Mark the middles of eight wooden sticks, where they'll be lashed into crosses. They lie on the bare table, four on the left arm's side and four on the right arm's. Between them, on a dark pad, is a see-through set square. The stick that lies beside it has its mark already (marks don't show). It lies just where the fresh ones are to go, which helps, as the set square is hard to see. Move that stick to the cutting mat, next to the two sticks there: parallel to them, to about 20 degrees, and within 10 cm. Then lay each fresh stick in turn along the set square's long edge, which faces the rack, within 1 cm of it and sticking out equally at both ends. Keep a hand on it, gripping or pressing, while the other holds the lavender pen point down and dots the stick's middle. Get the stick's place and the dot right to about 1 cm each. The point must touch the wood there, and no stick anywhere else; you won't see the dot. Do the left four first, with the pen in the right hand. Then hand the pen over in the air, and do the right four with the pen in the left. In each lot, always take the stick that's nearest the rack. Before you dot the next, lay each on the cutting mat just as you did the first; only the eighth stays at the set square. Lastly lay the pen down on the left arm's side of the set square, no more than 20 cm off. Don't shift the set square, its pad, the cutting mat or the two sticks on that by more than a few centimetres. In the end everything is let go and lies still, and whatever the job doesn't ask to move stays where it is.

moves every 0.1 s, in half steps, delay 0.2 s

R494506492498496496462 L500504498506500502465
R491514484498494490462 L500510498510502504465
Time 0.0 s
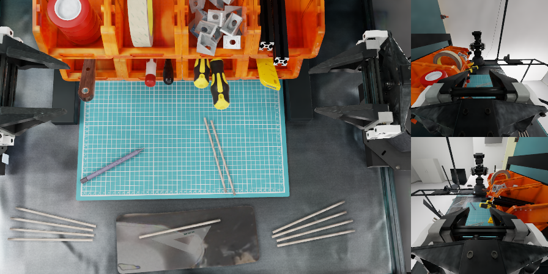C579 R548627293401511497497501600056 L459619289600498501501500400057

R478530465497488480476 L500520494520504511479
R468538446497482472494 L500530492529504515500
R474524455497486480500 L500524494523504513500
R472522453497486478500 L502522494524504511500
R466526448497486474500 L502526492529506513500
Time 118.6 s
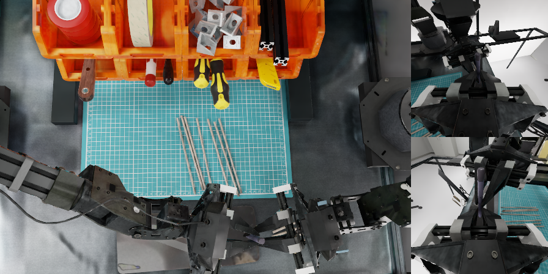C579 R528672237410537477475500597007 L532662236591537482481501402008

R500500500500500500513
hold
hold
hold
hold
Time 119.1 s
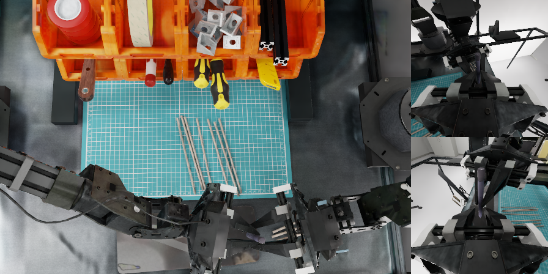C579 R528672237410537477476500597023 L532662237591537482481501402008

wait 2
R510500502
R520500505
R548500510500498498500 L488502499500502498494
R571500513500494496500 L480500499
R556500511 L484494501
R542504508498488490500 L464482500498506492494
R538510510497482482500 L444476501497510488494
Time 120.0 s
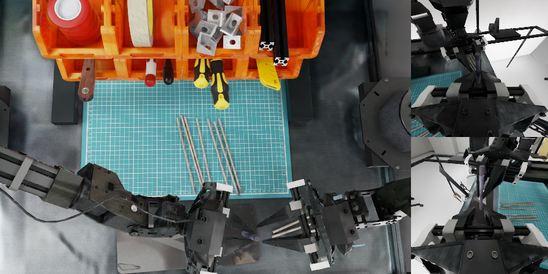C579 R536672239411538476474500597023 L530664237591538482480501402008

R547516512495476472500 L426474501497514486494
R551522518498476466500 L418478500499516486494
R557524521500476460500 L414478498499516484494
R561526521502478458500 L414482498499516484494
R567528525506482456500 L414484496499516486494
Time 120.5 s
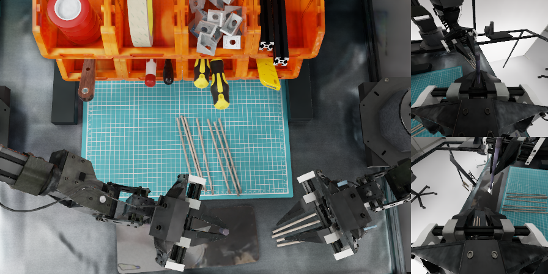C579 R546673240424552461460510591023 L517663239592531475474499403008

R571530525510486456500 L414486498499516486494
R575534528516492457500 L414486498497516486494
R579536530520496457500 L412488500497516488494
R553526521515500471500 L442492495498510492494
R555526523525500477500 L448496496498510492494
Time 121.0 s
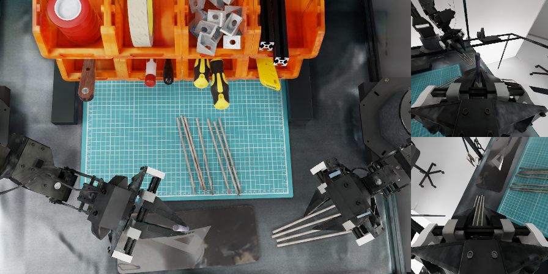C579 R561678244449574456456521587023 L498660240591522465464500407008

R563526523531498479500 L446498497498510494494
R551520516529494487500 L456498498498508494494
R543518516528496491500 L472498497
R541516514528500491500 L482500495
R542514510526498491500 L486502495
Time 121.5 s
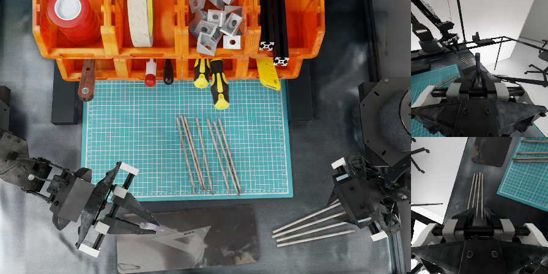C579 R574683249463588470462515591023 L488659241590517460459501409008

R526510505518498495500 L488504495
R516514503512500497500 L496506498
R510518502512500499500 L502506500
R510520500510498498500 L504508500
R510520502510498498500 L506510500
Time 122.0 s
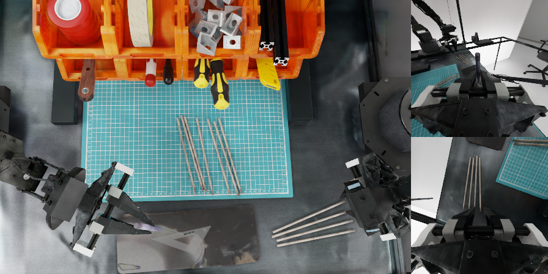C579 R580685252467592482463505593023 L486659241590516459458501409008

R508514502508498498500 L506510502
R506516500506498498500 L506510502
R504522502 L506510500
R502524500 L508510502
R504522504 L508508502
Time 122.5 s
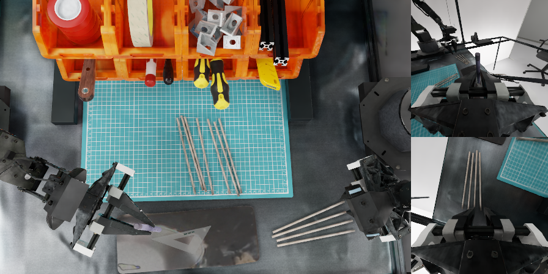C579 R582688252467593485463502593023 L486660240589516458458501409008

R506516504 L508506502
R504512506 L506504502
R504510506 L506504500
R506510506 L506504500
R506510506 L504504500
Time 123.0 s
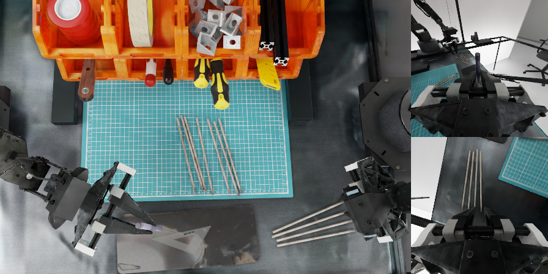C579 R582689251467593485463502593023 L487660241589516458458501409008

R504506504
R502504504
hold
hold
hold
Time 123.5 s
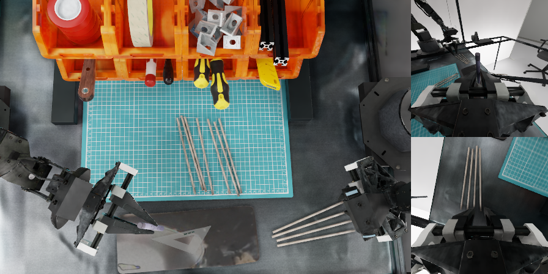C579 R582691252467594486463501593023 L487660241590516459458501409008

hold
R502504502500500500489
R502508506500498500489
R502514506500496500494
R502516506
R500516504
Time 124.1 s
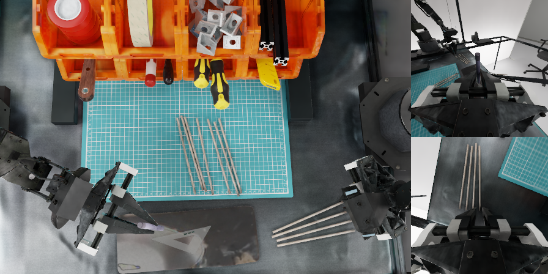C579 R582691252468594487462500593014 L487661241590516459458501409008

R498514502
R498512502
R498510502
R498508502
R498508502
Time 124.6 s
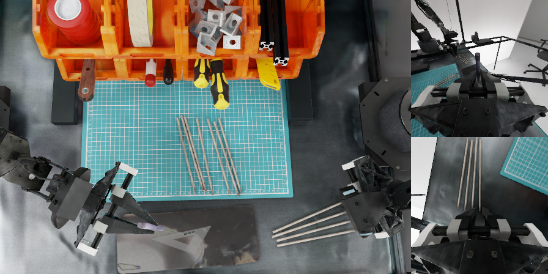C579 R583695253468594486461500592013 L487661241590516459458501409008

R498506502
R498506504
R498504502
R498504502
R498506504
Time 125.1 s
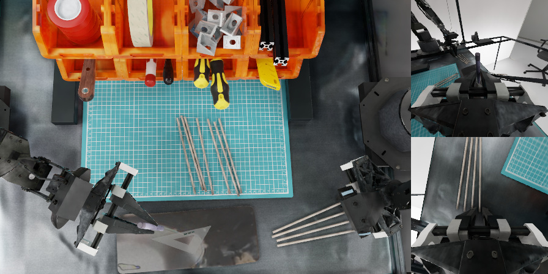C579 R583696253468594486460500592013 L487661241590516459458501409008

R498506504
R500506504
R500506506
R500506506
R502506506
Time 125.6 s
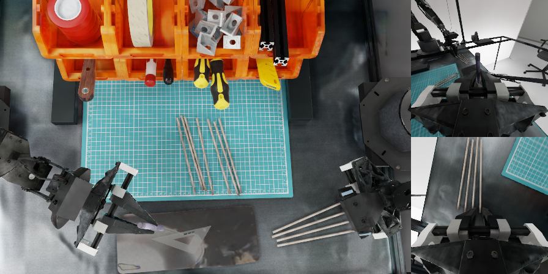C579 R582696252467593485460501592013 L487661241590516459458501409008

R502506506
R502506506
R502506506
R502506506
R502506506
R502506506
R502506506
R502506506
R502506506
R502506506
R502502506502500498487
R502498506502500498487
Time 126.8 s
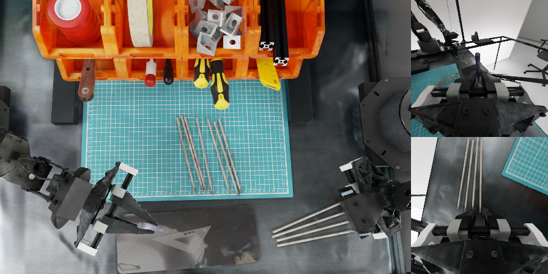C579 R582696252467593485460501592013 L487661241590516459458501409008

R500500500500500500500
R500500500500500500500
hold
hold
R500484500
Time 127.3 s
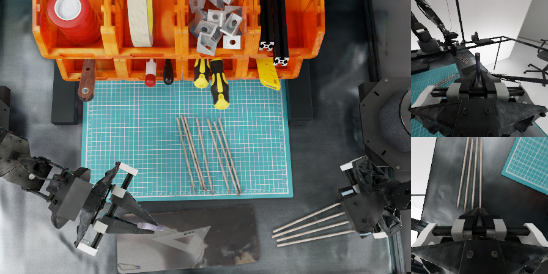C579 R583696252468593486460500592003 L487661241590516459458501409008

R500470500
R480460497
R461456488496506500498
R433466483496512500498
R419478484496514498498
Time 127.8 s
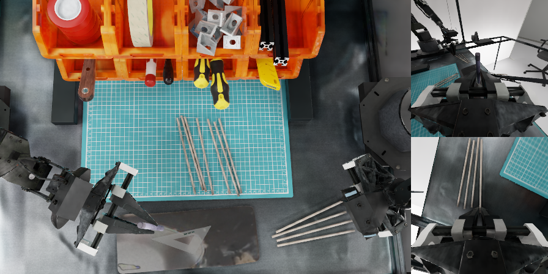C579 R583693253469594487457498590003 L487661241590516459458501409008

R411488482496514498498
R437490487496510500498
R435490485496510500498
R425490482496508500498
R409490484498510500498
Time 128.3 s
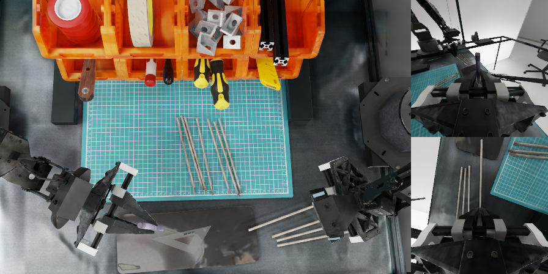C579 R569690252470595489463499593003 L487661241590516459458501409008

R426490489498510502498
R427490487498510500498
R419488486498508500498
R405486485496510500498
R424486490496510502498
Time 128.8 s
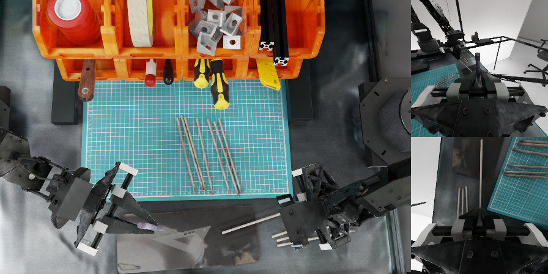C579 R555690249472596491467499594003 L487661241590516459458501409008

R424486488496508502498 L502500500
R417484486498508502498 L504502498
R405484485498510502498 L506500498
R424484490498508502498 L506500498
R422482490496508504498 L516502499
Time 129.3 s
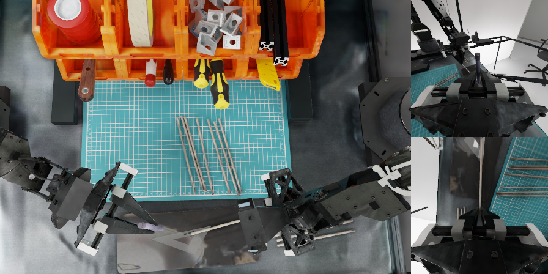C579 R541690247474596493471500596003 L487661241590516459458501409008

R414482488496508504498 L522506499500498500494
R406482488498510502498 L528506501
R428480493498508504498 L520504501500496500494
R436488495498506504498 L524504501
R438494493496504504498 L528506499500496500494
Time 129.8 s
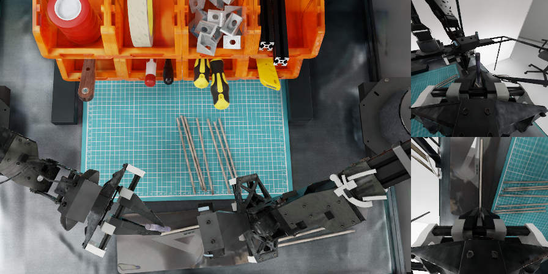C579 R526690245475597494476499597003 L490661240590516459458501409008

R450492494496504504498 L524506499
R464494498496504506498 L516504501
R476500499498504506498 L510504500
R478496499498502506498 L508502502
R480488499496502508498 L506508502
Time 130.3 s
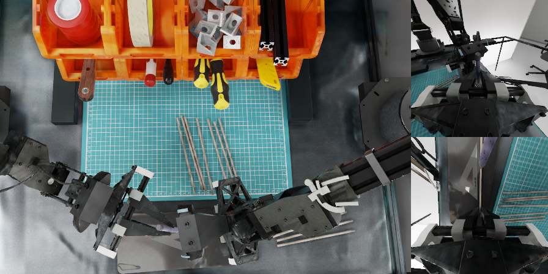C579 R518693244477597495478500598003 L494663240590516460460500408008

R480482499496502508498 L504512502
R482482499496502506498 L504514500
R484482501498502506498 L504512500
R482482501498502506498 L504514500
R484482499498502506498 L504514500
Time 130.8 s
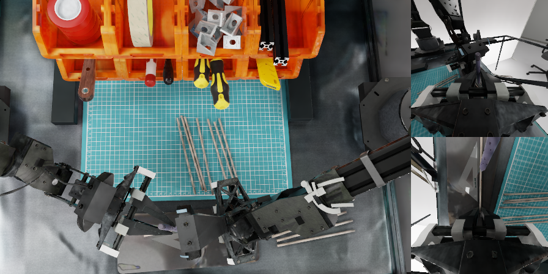C579 R517694243476597495478500598003 L495666240590516461460500408008

R486482499498502506498 L504510500
R492486498 L502504500
R494488498
R496490498
R498494498
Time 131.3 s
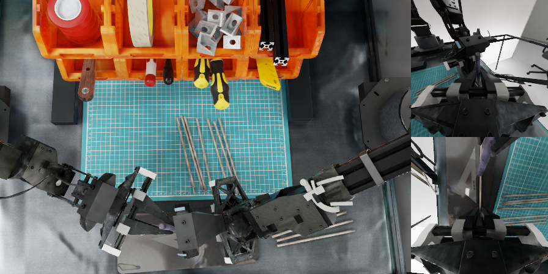C579 R516694244475597495479500598003 L495669240590516461460500408008

R498496498
hold
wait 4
R500500496 L500504502
R502502494500498498498 L500506500
R502506496 L500508502
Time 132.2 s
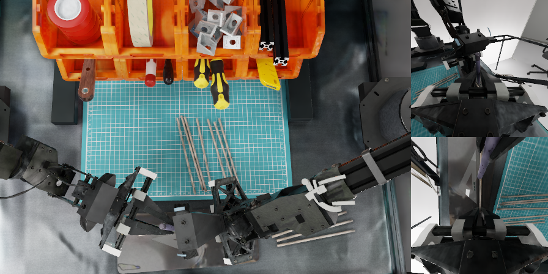C579 R515692244474596494480500598003 L495668240591516461460501408008

R504512498 L500510500
R504516500 L502510502
R504520498 L500510500
R506522500 L500508502
R508526500 L500510502
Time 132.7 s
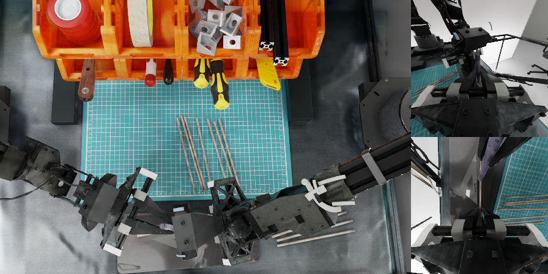C579 R515692243473596494480500598003 L495670240591516461460501408008

R508526500 L500508502
R508522502 L500506502
R508520502
R510520502
R510520502
